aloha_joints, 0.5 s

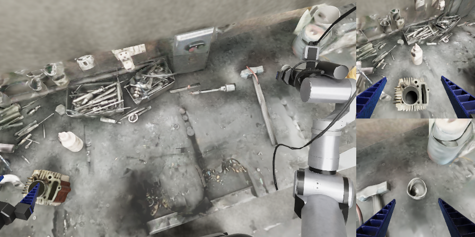R joints -44 -39 -19 -74 -22 77 -84, 574 -498 104, 66 -22 -72, -31 -95 0, 84. L joints 45 66 59 -123 109 51 117, 341 414 220, 76 -31 -57, -38 -93 1, 103. Camera 197 5 885, 34 -7 -94, -19 -98 0
[0.790, 1.149, 1.024, -2.151, 1.900, 0.884, 2.035, 1.00, -0.762, -0.680, -0.323, -1.292, -0.387, 1.341, -1.473, 0.81]

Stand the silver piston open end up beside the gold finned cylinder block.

[0.790, 1.149, 1.024, -2.151, 1.900, 0.884, 2.035, 1.00, -0.858, -0.655, -0.287, -0.945, -0.370, 1.084, -1.550, 0.82]
